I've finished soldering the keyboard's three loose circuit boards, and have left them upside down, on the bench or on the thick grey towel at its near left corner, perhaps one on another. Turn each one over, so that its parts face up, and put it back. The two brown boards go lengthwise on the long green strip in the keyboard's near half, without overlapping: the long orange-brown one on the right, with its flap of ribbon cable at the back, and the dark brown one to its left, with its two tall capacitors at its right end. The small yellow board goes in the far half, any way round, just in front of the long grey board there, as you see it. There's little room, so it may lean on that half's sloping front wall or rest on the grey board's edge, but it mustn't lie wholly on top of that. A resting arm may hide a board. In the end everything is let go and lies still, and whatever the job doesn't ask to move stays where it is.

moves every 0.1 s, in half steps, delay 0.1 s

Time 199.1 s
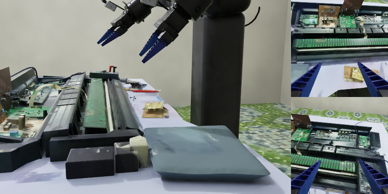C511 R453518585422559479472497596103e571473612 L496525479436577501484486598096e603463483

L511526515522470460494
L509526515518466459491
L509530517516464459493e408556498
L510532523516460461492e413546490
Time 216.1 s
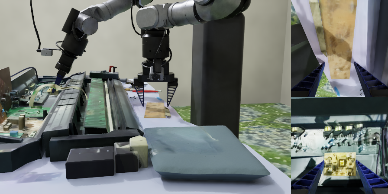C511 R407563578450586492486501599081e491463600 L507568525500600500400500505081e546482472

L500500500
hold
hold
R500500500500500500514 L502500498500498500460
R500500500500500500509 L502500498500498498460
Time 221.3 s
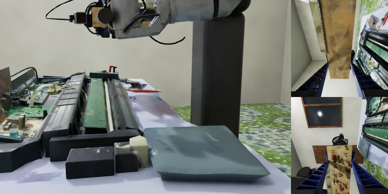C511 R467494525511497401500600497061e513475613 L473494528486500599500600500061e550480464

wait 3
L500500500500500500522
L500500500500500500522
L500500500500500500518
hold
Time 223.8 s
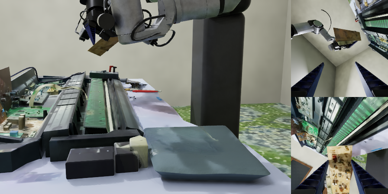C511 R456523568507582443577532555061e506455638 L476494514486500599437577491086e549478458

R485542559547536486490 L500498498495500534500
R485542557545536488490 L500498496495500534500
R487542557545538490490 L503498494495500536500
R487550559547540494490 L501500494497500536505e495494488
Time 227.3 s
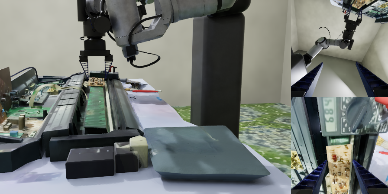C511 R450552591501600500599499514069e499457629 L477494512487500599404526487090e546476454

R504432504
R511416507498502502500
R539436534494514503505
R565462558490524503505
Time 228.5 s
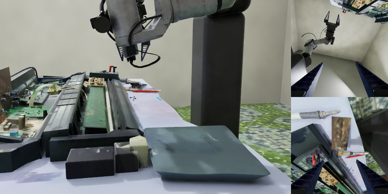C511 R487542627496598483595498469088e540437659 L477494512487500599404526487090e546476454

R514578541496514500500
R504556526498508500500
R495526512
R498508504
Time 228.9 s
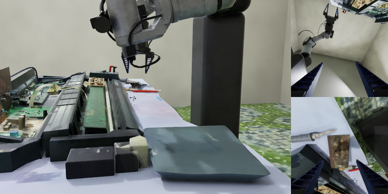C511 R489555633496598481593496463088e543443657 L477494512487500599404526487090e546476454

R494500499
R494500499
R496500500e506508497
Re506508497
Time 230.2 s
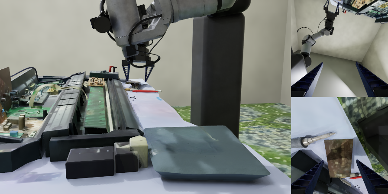C511 R489565631493598480593499463088e544451652 L477494512487500599404526487090e546476454

R496510498500500502460 Le501492484
R498504498500500502460
R500502498500500500460
R500500498500500500460
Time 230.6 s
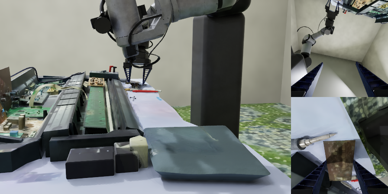C511 R488566631492598480593500463069e543452651 L477494512487500599404526487090e546475453

R500500498500500500460
R500502498500500500460
R506478499
R510456499
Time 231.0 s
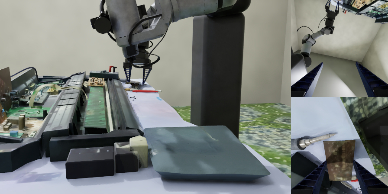C511 R489564630493598480593499462069e544450653 L477494512487500599404526487090e547475452

R511428493494498499490
R510410479490496499490
R497410446476492498490
R486418414462490495490e494496503
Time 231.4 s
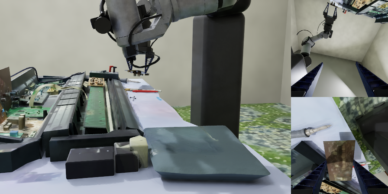C511 R491548624495595470594494465069e546443656 L477494512487500599404526487090e547475452

R475428403456490496490e485522491 L497498510
R467430397452490498490 L496496520e502498496
R471432399452490496490 L497496534e504500500
R469432399454490496490 L497496538
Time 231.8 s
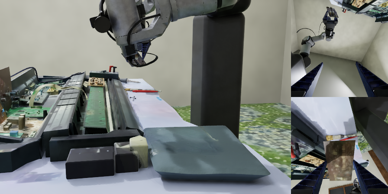C511 R487533603502580440595480477069e542447654 L476493515486500599404526487090e547475453

R471434397452492498490 L496494542
R473434395452492498490 L496494542
R475434397452492498490 L496494542
R473432395452492500490 L496494542
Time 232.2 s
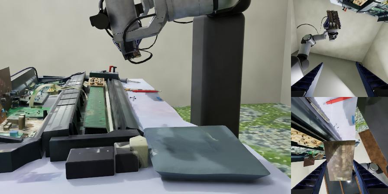C511 R481519581508553416596473492069e534457647 L475492524486500599404526487090e547476455

R473434395452494500490 L496494542
R473432395450494499490 L496494542
R475432397450494499490 L494494542
R475432397450496499490 L494494544
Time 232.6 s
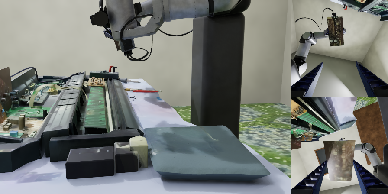C511 R476505559512520403596472506069e526467636 L474491532486500599404526487090e546478458

R481448422464498499490 L497494534
R487466449476498500490 L498494522
R492482477488498501490 L499498510
R499494492 L500498504
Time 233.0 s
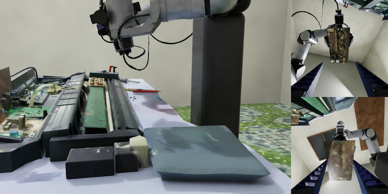C511 R473497547514500401596474513069e521472626 L473490537487500599404526487090e546478460

hold
hold
L498500518
L495502532
L494500550
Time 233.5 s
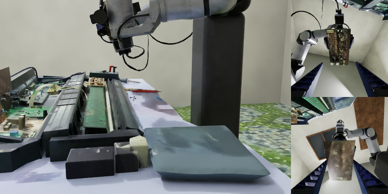C511 R473497547514500401596474513069e521472626 L472490540486500599404526487090e545479462

L493500560498500498500
L496500548
L497498532
L497500514500502500460e490498495
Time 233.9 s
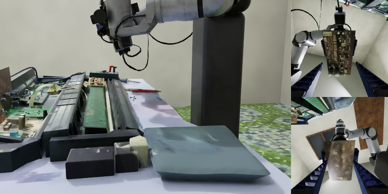C511 R473497547514500401596474513069e521472626 L471491550486501599404526487090e544480465

L499500506500502500460e493496491
L500504500498500500460
L500504500500500500460
L500504500500500500460
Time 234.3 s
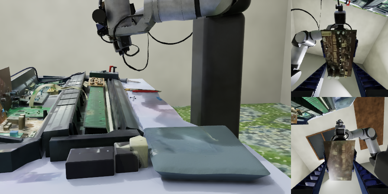C511 R473497547514500401596474513069e521472626 L471490551487500599404526488069e543480465

L500504500500500500460
hold
hold
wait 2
R500498500500500500522
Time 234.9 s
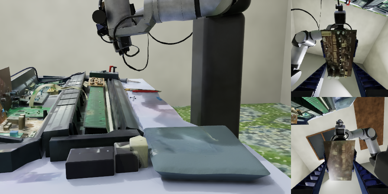C511 R473497547514500401596474513069e521472626 L471490551487500599404526488069e543480465

R500500500500500500522
R500500500500500500517
hold
hold
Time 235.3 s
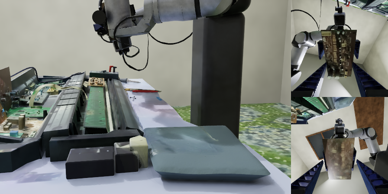C511 R473496547514500401596474513089e520472626 L471491550487501599404526487069e543480465

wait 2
R497502510 L502502476496500500490
R496502520 L504506454492500499490
R495500532 L492536453466500501490
R493498537 L485562467444500503490
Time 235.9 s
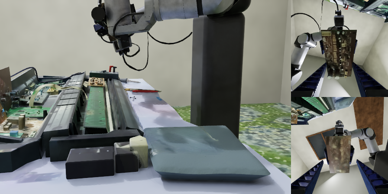C511 R473497550514500401596474514089e520471627 L471495544487513598405526484069e542477459

R492500539506502501500 L482562478435504506490
R492500541508502501500 L483562486437506504490
R494502544512500503500 L481560488437508504490
R494502544516500501500 L481562488436508502490
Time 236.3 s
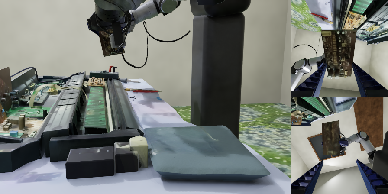C511 R472497559513505401596474512089e520468632 L467510539489557582404515477069e533470451

R494502544520500502500 L481560488436510500490
R494504542522500504500e504466545 L481562488438510500490
R495502538522500504500e504464545 L479564486438510500490
R499504536522498504500 L481566486436512496490
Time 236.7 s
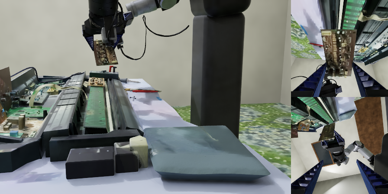C511 R470498568513521403596474507089e520462639 L463525536494588547403505478069e516464458

R499504536522498504500 L479572484436512494490
R497504536524500504500 L476578482436512494490
R497502536524500504500 L482588482452508496490
R497502536522500504500 L487594487468504497490
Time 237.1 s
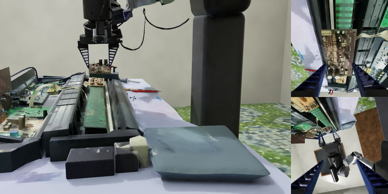C511 R469499575513537408597476504089e521456646 L459540534499600507401500486069e503460476

R497502528516500503500 L495574486482500498490
R498502518512500501500 L499544492494498499490
R499500508 L497520494
L500508496
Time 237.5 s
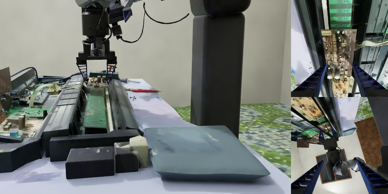C511 R469499579512546412597476502089e522452649 L458551532500600500401500486069e502460485

hold
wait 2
L498506500
L498510500
L498510502
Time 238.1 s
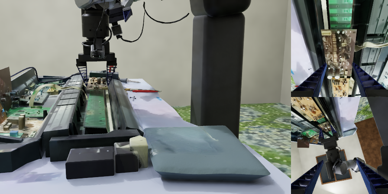C511 R469499579512546412597476501089e522452649 L458552532500600500401500486069e502460486

L498510502500502502490
L498510500
L500508500
L502508500e492490501
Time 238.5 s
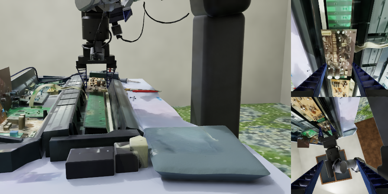C511 R469499579512546412597477501089e522452649 L458554532499600500401499487069e502460487

L502508500e490488501
L500500500
L500500500
hold
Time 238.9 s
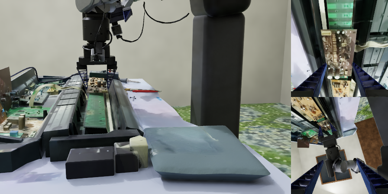C511 R469499579512546412597477501089e522452649 L458555533499600500401499487069e501459487

hold
L500500498500500500514
L500500498500500500509
L500500500500500500506
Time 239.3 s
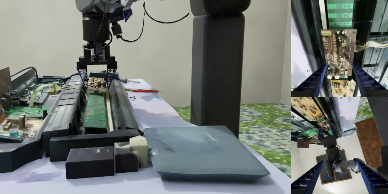C511 R469499579512546412597477501089e522452649 L458555533499600500401499487077e501459487

hold
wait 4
L502480500
L502460500
L504434498
